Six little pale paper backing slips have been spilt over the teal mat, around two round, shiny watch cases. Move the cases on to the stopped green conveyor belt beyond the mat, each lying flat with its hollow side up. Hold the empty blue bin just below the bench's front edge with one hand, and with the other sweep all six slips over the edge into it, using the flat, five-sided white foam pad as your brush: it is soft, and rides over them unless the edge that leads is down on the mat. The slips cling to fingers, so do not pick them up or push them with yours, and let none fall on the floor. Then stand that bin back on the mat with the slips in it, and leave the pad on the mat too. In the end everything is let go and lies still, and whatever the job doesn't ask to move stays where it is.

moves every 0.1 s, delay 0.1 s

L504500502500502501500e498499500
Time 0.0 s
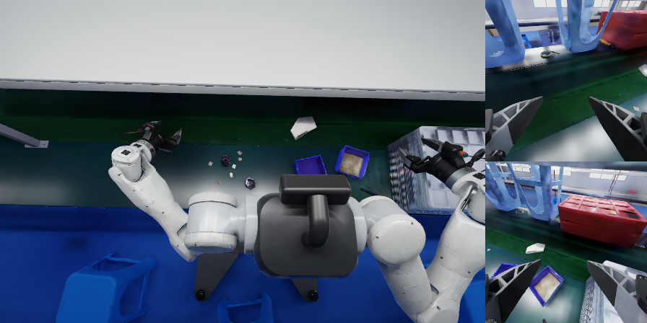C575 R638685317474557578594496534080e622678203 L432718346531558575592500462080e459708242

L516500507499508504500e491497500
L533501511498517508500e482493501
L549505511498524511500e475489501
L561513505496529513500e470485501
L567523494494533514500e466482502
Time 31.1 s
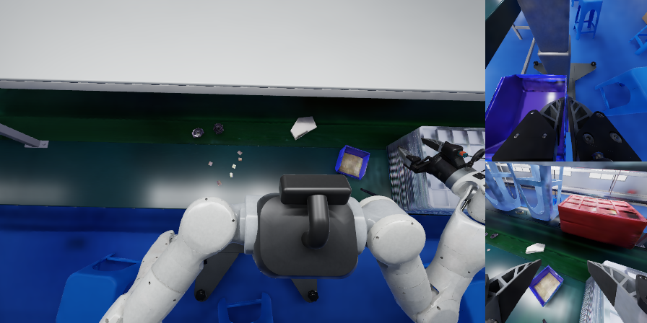C575 R638685317474557578594496534080e622678203 L480773236558581498498499400003e439652198

L548499531e505524501
L543495529e505521501
L522496515e503510501
L506499504
hold
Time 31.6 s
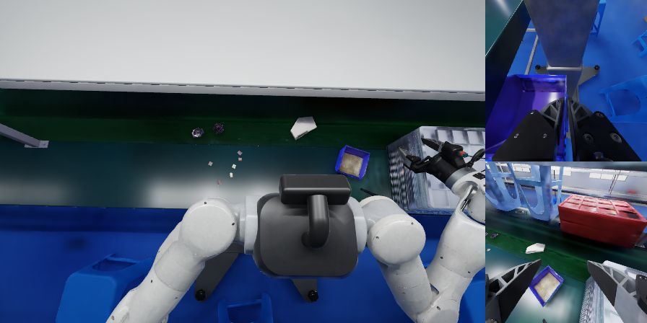C575 R638685317474557578594496534080e622678203 L494772246559581498498500400003e440658199

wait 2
R499501502e501501501
R496502508e503502504
R492505517502499501500e506504508
R487506525503498501500e508507512
R482507531503499501500e511508516
R477507536503498501500e513509520
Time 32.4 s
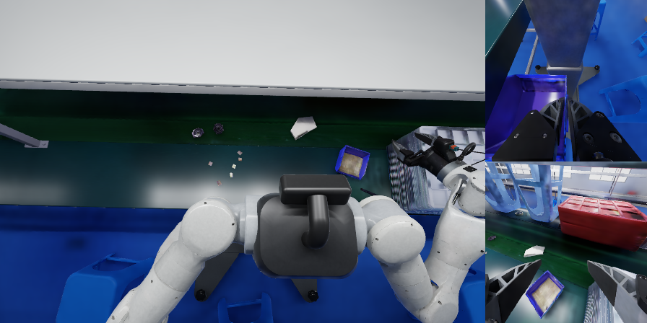C575 R634688327473554580594497534080e625680208 L494772246559581498498500400003e441658199

R471509538503497501500e515509524
R467509540503497500500e516508526
R463509540502497499500e517507529
R460509538501497497500e517506531
R458509534501497496500e517504532
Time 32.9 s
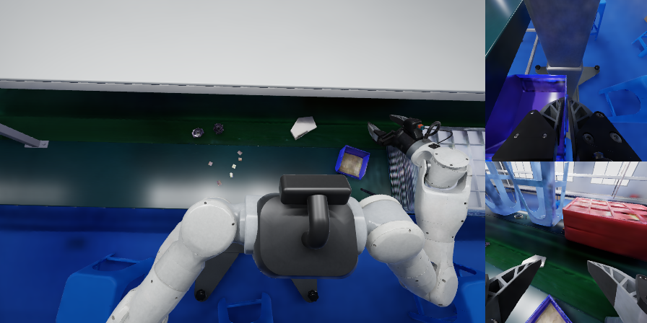C575 R617696346472553580593496536080e632683220 L494772246559581498498500400003e441658199

R457510530501497494500e516501531
R460512525501498493500e516498531
R462512519500498492500e515496531
R467513513500498490500e515494530
R472512509500498488500e514491528
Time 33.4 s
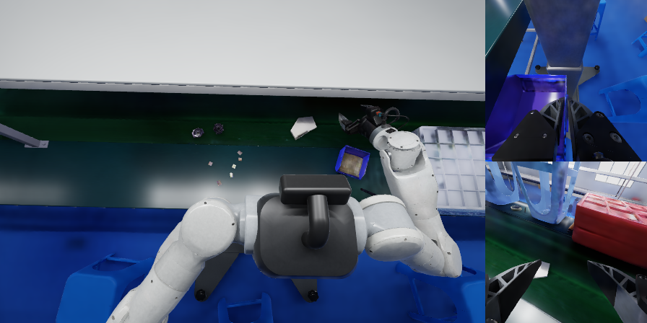C575 R598705357478557579591484538080e639683235 L494772246559581498498500400003e441658199

R478513505500498488500e513490526
R485511502500499487500e512489524
R491510499500500487500e510488521
R494508498501500488500e509488518
R498507496501500489500e508488515
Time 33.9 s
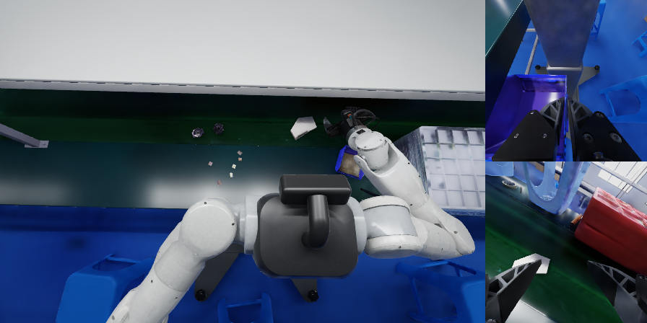C575 R591713357491562578586465538080e645678245 L494772246559581498498500400003e441658199

R501506496500500490500e507489512
R503504496500500491500e505491510
R503501498501500493500e504493506
R501500499501500496500e502496504
Re501498501
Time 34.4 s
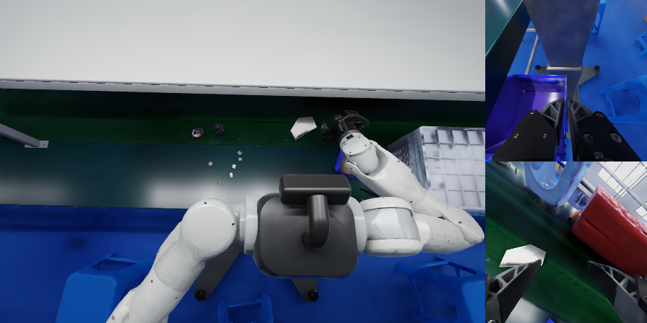C575 R592716355500562578580453537080e647674250 L494772246559581498498500400003e441658199

hold
hold
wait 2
R498501500500500502500e500499501
R492502503500501505500e499502503
R485505506500502510500e496507507
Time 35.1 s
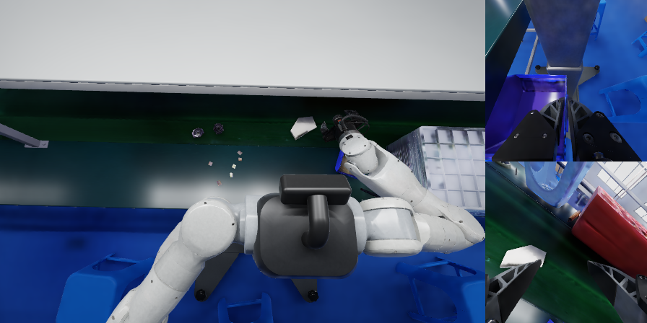C575 R591716355498562578582456537080e647675251 L494772246559581498498500400003e441658199

R477504512501503515500e494512510
R471505514501504519500e492515514
R463504517500506523500e489517519
R458504518499507525500e487518525
R453502520498508526500e485517531
